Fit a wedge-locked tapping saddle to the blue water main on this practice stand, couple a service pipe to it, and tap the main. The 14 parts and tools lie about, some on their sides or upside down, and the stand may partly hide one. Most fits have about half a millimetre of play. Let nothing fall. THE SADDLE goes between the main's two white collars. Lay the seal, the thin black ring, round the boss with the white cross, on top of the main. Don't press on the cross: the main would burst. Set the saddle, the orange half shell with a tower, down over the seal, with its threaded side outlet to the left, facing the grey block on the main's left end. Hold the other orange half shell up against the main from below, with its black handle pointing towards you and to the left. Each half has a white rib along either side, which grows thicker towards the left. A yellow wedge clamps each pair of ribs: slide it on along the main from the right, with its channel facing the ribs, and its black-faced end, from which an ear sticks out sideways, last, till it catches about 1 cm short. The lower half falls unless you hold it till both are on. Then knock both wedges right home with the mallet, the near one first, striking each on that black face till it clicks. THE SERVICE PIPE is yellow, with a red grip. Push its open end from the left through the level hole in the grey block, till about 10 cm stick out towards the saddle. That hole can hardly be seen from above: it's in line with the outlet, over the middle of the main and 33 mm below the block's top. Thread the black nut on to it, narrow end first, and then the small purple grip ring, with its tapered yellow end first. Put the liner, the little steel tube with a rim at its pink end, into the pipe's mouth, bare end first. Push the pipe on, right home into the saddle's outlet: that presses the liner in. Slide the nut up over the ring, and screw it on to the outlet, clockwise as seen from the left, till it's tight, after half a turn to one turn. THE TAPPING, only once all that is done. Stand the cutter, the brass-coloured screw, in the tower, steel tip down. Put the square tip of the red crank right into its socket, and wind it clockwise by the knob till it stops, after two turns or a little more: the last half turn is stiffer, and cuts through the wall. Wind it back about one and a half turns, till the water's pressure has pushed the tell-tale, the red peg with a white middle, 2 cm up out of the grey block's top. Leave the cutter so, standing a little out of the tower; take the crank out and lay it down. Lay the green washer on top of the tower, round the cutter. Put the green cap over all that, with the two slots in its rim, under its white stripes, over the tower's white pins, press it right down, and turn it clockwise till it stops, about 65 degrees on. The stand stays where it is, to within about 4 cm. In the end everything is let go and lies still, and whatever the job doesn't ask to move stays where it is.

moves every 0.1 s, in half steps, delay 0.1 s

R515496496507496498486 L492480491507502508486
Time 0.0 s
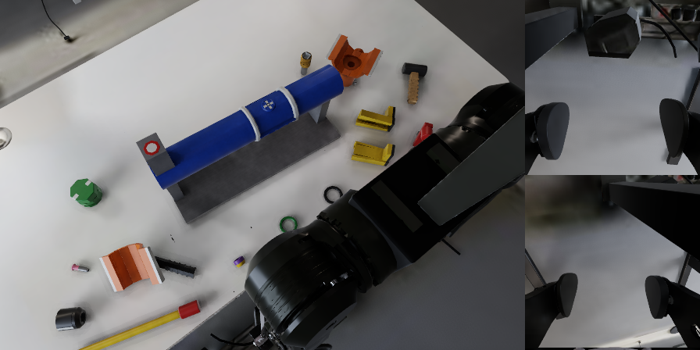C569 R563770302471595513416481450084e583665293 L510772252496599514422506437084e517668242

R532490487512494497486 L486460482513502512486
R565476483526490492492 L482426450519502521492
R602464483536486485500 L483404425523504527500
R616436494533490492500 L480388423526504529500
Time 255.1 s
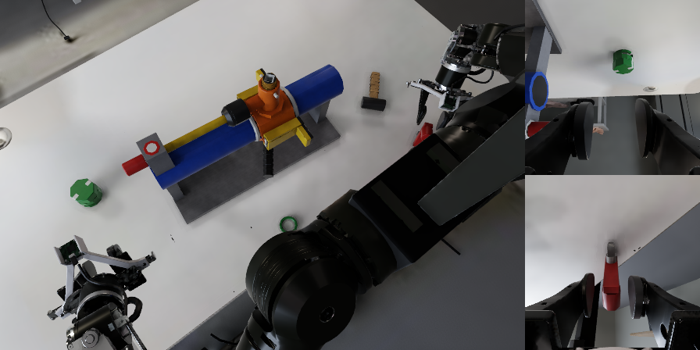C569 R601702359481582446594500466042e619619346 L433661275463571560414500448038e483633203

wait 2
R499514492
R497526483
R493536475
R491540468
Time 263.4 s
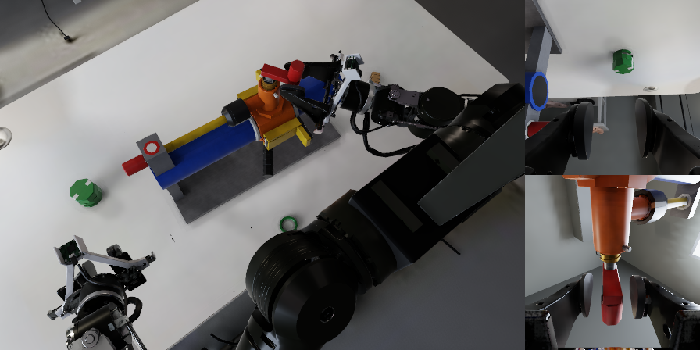C569 R511641353406476523475503403046e614644329 L433661275463571560414500448038e483633203

R553516489499492484500
R548498496499488477500
R545484503501484468500
R533460509503480462500
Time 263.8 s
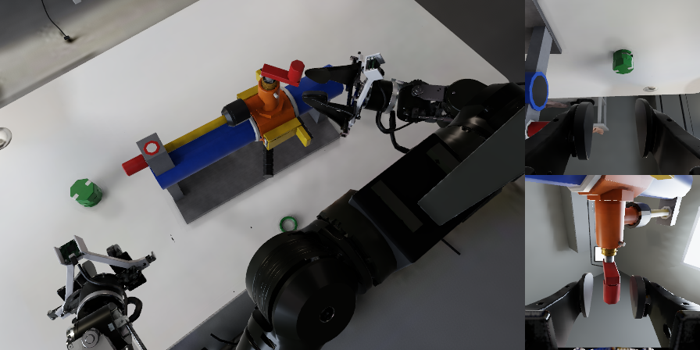C569 R519642351402487517482503402046e622634330 L433661275463571560414500448038e483633203

R522446514502480460500
R507442510502482467500
R498446509500486470500
R495462504498488476500
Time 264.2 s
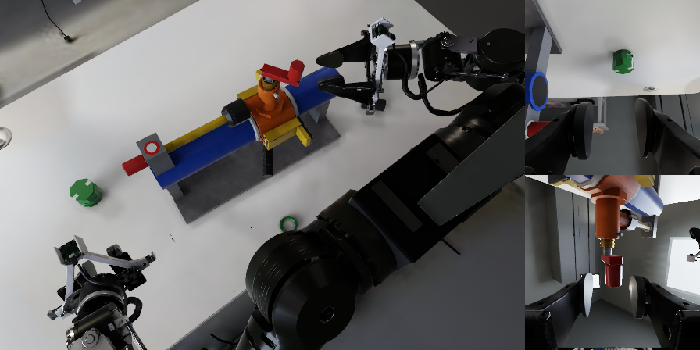C569 R523636352402518503497499400046e626616339 L433661275463571560414500448038e483633203

R496470499499490482500
R496482502500496490500
R498486503
R500494500
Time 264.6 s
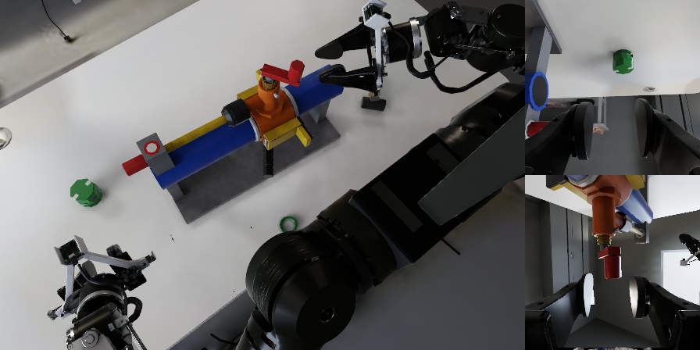C569 R523632352404526499500499400046e625613342 L433661275463571560414500448038e483633203

hold
hold
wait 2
R484502498499498504500
R470506497498498509500
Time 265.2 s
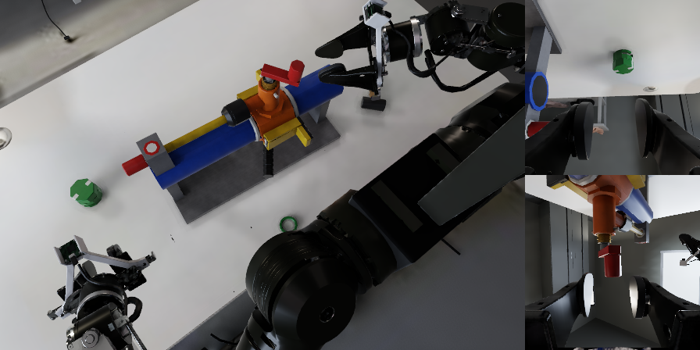C569 R522632352404527499501499400046e624614342 L433661275463571560414500448038e483633203

R455508497499498512500
R451512499499500512500
R457510501498502509500
R466510502501502506500
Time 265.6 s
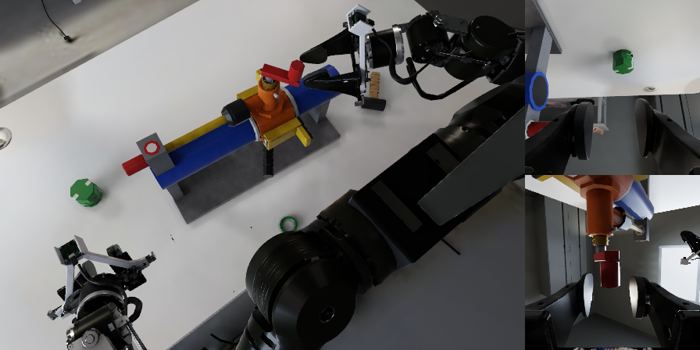C569 R514635351402521498502498400046e618625344 L433661275463571560414500448038e483633203

R480504503
R492502504
R498500503502500501466
R498502503503500500466
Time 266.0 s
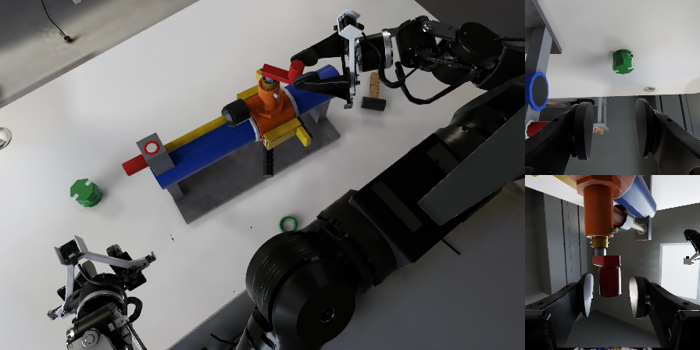C569 R512636351402520498502499400033e615629345 L433661275463571560414500448038e483633203

R498502503501500498480
R498500503500502500487
R499500504500502500487
R500500503500502500487
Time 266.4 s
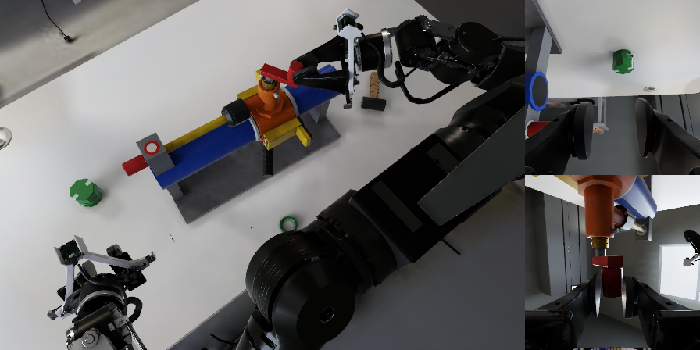C569 R512636351402520498502499400026e615629345 L433661275463571560414500448038e483633203

R492494491501498496490
R484488478502496491490
R473490465499496494490
R466494458
R460498463
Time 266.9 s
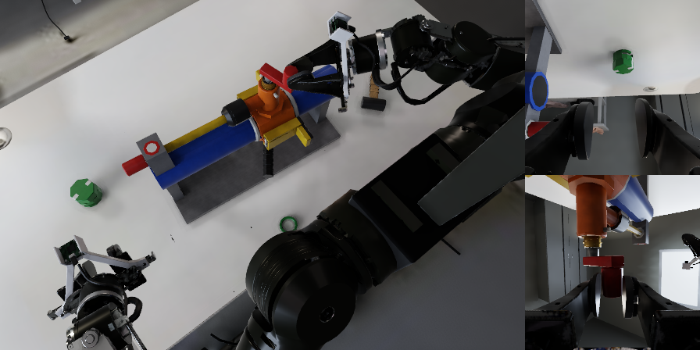C569 R509635347403525498502499400026e611631347 L433661275463571560414500448038e483633203

R454498471
R450500483500498500490
R448500494500500497490
R450502508
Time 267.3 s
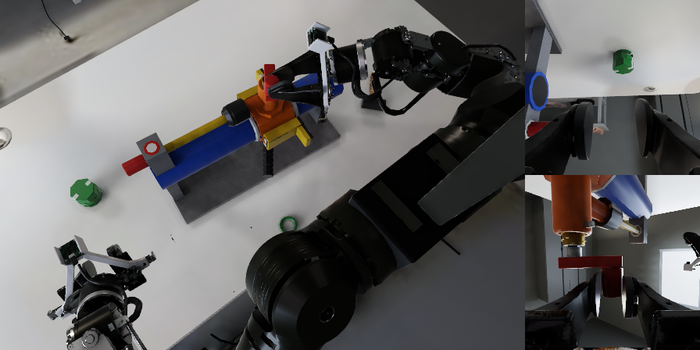C569 R499636344403525499501499400026e599638350 L433661275463571560414500448038e483633203

R453502517
R459504529500500500490
R464504535
R476506542501500498490
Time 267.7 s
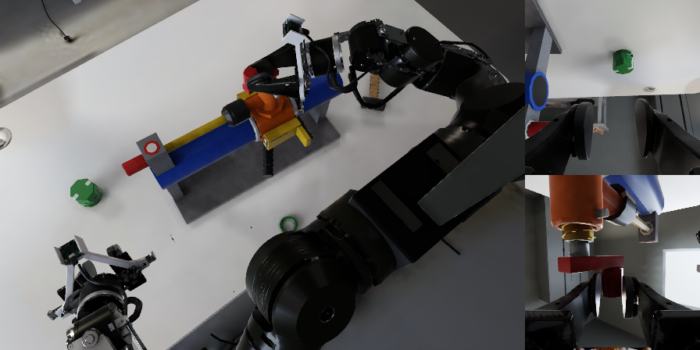C569 R491636350403525500500499400026e591639352 L433661275463571560414500448038e483633203

R486506547
R499506549500502497490
R509504552
R522502548
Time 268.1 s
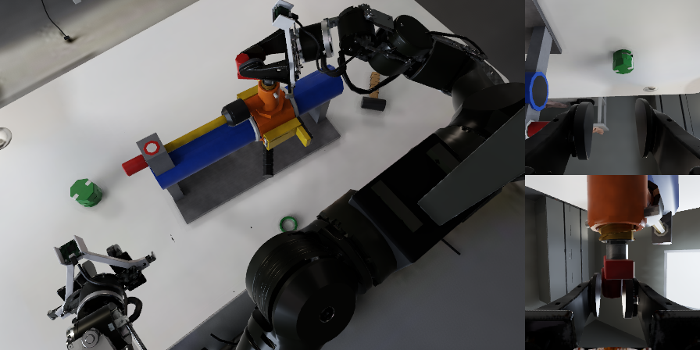C569 R489637357403526499501499400026e589638354 L433661275463571560414500448038e483633203

R532504551
R543506539
R549506531500500497490
R554504515
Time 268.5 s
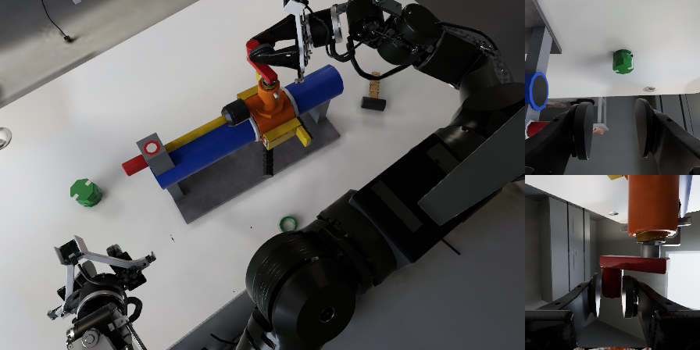C569 R494637364403526499501500400026e594635354 L433661275463571560414500448038e483633203

R556504504
R556506489501498498490
R554508480
R547508467
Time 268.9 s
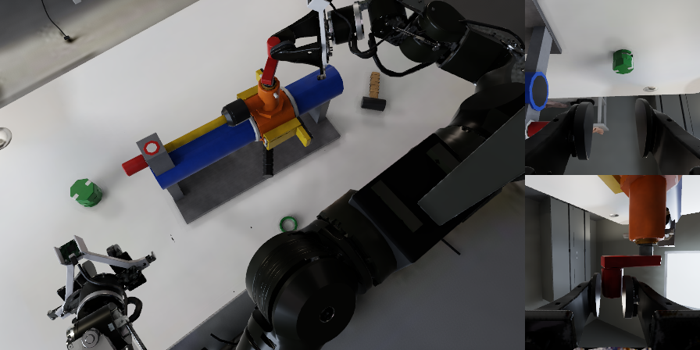C569 R505637365403526499501500400026e605631351 L433661275463571560414500448038e483633203

R541510458
R531508448498496499490
R523508442498494499490
R508506439497496500490
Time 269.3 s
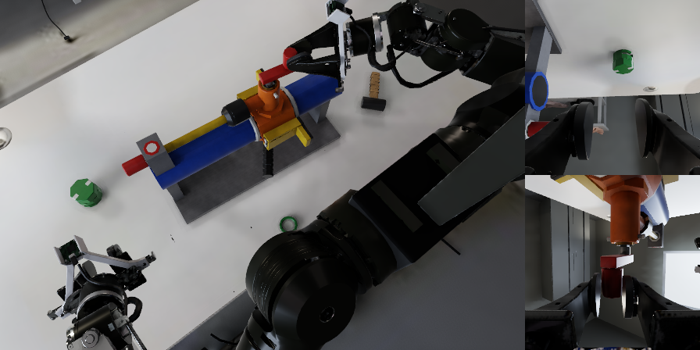C569 R510637358403525499501501400026e611629348 L433661275463571560414500448038e483633203

R498504439
R483504443497496500490
R473502445496494502490
R462502457
